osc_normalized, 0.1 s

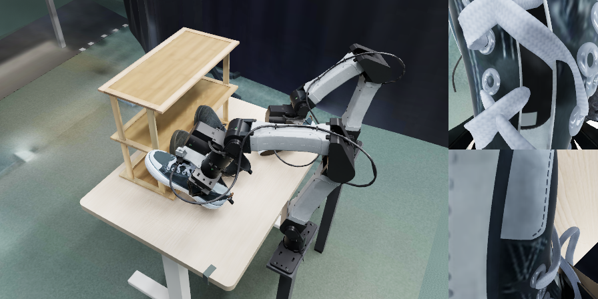R 227 -156 52, 35 -30 -89, 76 -47 46, 65. L 281 318 202, 47 8 -88, 15 -99 -1, 60. Camera -190 950 1048, 38 -63 -67, -85 -52 0

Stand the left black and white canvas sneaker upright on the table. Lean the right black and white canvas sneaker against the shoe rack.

[0.026, -0.044, 0.003, -0.070, -0.103, -0.051, 0.47, -0.002, 0.000, -0.001, -0.004, 0.001, -0.003, 0.61]
